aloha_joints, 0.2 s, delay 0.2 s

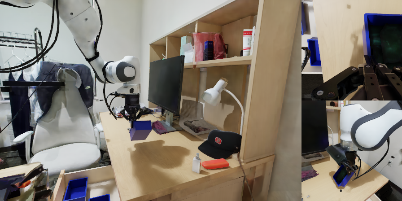R joints -21 15 32 -123 -14 135 126, 550 99 134, -1 -5 -100, 97 -24 0, 4. Camera 191 -551 390, 58 80 -16, 81 -59 2
[-0.360, 0.269, 0.564, -2.150, -0.252, 2.348, 2.202, 0.04]

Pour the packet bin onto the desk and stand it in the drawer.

[-0.285, 0.303, 0.543, -2.096, -0.382, 2.268, 2.317, 0.00]
